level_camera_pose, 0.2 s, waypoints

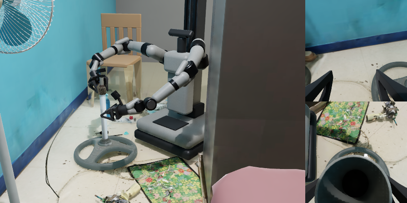R -313 574 1774, 44 71 -55, -77 -2 -64, 70. L -255 612 1483, -95 26 19, 21 7 97, 60. Camera 1021, 0 34 94, 100 0 0
R422644693544571445423498436070 L436653621405526519521507597060

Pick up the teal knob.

R418636699544571445423498436070 L436653621405526519522507597062
